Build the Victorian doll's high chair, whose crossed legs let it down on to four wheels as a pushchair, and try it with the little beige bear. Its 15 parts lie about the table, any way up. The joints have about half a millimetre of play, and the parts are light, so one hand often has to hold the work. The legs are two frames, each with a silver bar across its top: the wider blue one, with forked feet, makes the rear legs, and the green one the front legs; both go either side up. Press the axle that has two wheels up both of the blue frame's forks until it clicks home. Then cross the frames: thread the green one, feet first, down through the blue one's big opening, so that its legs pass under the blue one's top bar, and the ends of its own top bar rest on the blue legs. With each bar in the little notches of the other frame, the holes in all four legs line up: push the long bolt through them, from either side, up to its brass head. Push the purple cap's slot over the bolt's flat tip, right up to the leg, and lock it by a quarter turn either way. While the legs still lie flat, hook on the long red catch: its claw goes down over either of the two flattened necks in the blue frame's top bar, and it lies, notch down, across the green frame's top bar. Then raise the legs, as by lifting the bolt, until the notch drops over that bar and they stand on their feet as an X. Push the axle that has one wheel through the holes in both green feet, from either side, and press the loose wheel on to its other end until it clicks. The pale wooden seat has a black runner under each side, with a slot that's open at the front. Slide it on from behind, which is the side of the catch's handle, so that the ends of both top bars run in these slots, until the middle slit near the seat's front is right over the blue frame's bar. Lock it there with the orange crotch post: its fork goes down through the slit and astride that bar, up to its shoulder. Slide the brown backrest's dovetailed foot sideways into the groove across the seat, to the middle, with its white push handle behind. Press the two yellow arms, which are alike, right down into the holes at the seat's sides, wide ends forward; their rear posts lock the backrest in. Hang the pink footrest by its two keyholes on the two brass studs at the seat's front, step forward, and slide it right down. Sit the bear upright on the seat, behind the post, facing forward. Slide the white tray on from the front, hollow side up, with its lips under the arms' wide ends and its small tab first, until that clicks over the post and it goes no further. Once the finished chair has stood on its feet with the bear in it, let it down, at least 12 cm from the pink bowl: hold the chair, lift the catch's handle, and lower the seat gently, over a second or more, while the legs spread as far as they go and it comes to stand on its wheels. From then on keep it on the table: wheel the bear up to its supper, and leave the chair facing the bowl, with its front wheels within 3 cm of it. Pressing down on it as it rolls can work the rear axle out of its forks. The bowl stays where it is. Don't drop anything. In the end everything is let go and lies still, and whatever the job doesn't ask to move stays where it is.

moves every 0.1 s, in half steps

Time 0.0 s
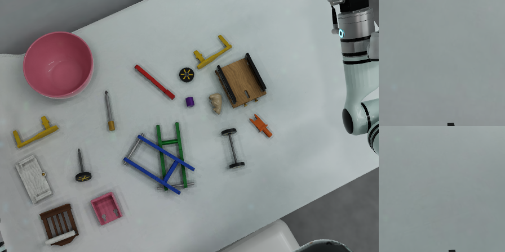C576 R560652373479452585587530539062e582652267 L400673294468480593594483529062e455652192

R490512479490490493463 L521512490488508501460
R479522458480482486463 L542522479476518503460
R481534441476482481475 L550532467470520505470
R477538439478484482493 L547536465472518506490
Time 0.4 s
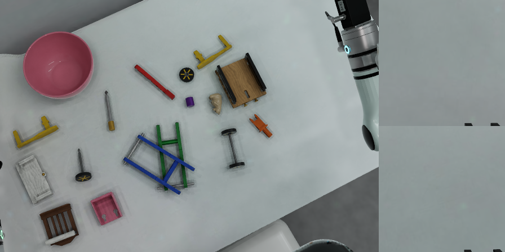C576 R555656365464466587585527545026e593654250 L409677291480494598597488519022e456651179

R484528456484488487500 L537528476479512505500
R483528458483488489500e548486455 L536528478482512504500
R474532449480486487500e556480452 L548532477479518503500
R477530452481488488500 L542530479480516503500e477476457
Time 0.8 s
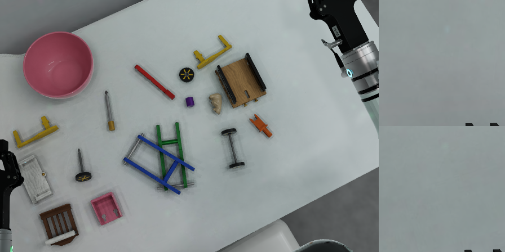C576 R550662356454480586582526550026e602652239 L418683287491508599599492510021e454648170

R479530453483490489500 L540528478481516506500
R474534446480486487500 L548534477478518504500
R475530452480488490500 L542530479482516504500
R479530453480488490500 L544530480482516504500
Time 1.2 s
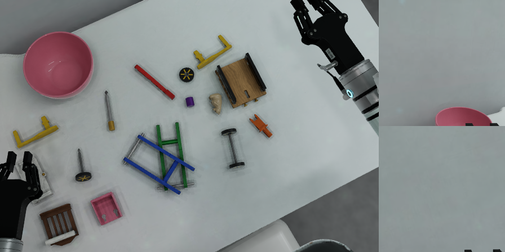C576 R545668346446495584580528553026e609648233 L427689283502521598600495499021e449644163

R471534447478486491500 L552538477478518504500
R478530455482488491500 L544530480482516504500
R478528455479490492500 L542530479482516504500
R473534448476488490500 L552536477479520505500
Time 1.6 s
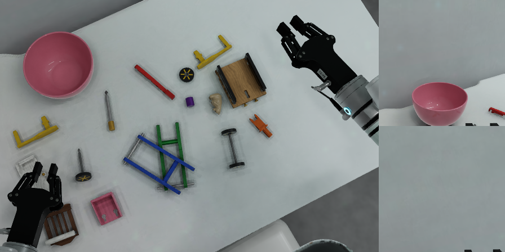C576 R539674336439511578577531556026e615643230 L437696279513534593599496488021e444639160

R476526454481488493500 L545528482484518505500
R478528455479488492500 L542528483483518503500
R474534449475488492500 L553536480479522503500
R475526456480490494500 L544528484484520505500
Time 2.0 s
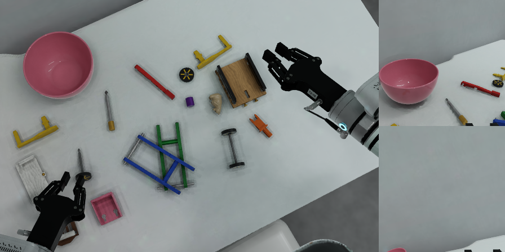C576 R534680327434526570574536557026e622638231 L448703275524546585597495475021e436633162

R477528457479490492500 L541526485487518504500
R473532448476488490500 L549534482480520503500
R473524455481488493500 L543528486485520503500
R475526456481488493500 L537524490487520504500
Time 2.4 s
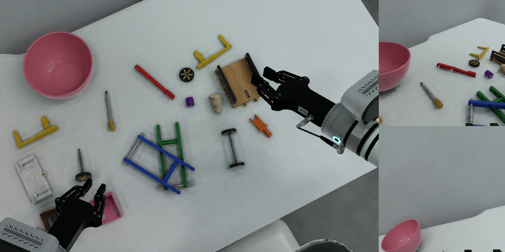C576 R529686318431539560572541556026e625635235 L457709272534556576593493464021e429629168

R470532449476488490500 L544534484481522502500
R472526454479490492500 L538528488485520503500
R471524456481490493500 L529524492487520504500
R472534450479488489500 L532530489483522503500
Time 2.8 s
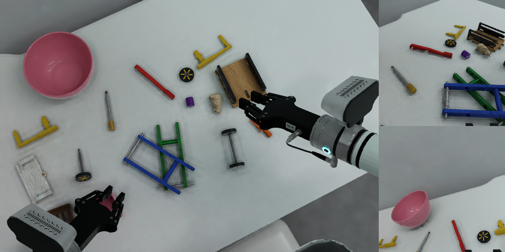C576 R524692308430552548571545555026e627634242 L465715269543564563587488452021e423625177

R472528454480490490500 L528524494486520502500
R473532457483492489500e482520527 L513510500494510504500
R467540454482492486500 L500504500
R465542453480492486500
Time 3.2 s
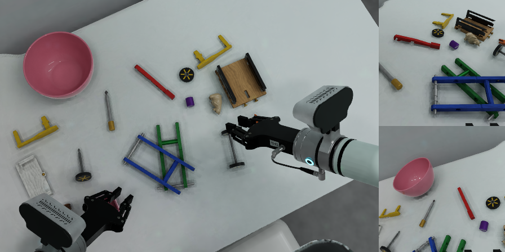C576 R519701299433565536572545553026e623638248 L468717269546568557584487448021e421624184

R463536454482492486500
R462536451481492484500
R464532452483494485500
R465526449485496481500e433544517
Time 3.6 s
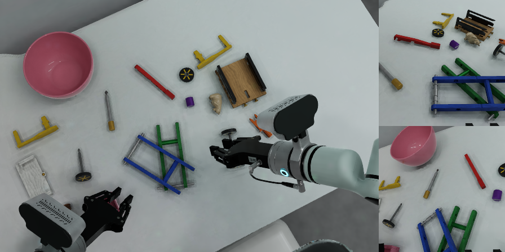C576 R513708289440576525575543550026e613645254 L468717269546568557584487448021e421624184

R467526441483496476500
R468514448487496482500
R473512457490498484500
R483518462489500481500
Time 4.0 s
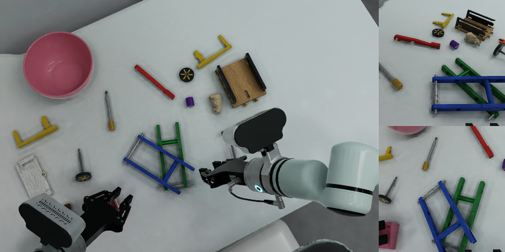C576 R508712279452586516581536547026e599651257 L468717269546568557584487448021e421624184

R480514465490500484500
R486510475493500487500
R487510482494500490500e460498538
R491510487494502490500e465492547
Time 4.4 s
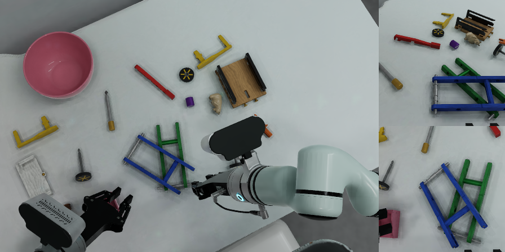C576 R505714274459590511584533544026e590653261 L468717269546568557584487448021e421624184

R494510490496498489500
R494510490496500489500
R491508491494502490500
R491508491494502490500e469488538
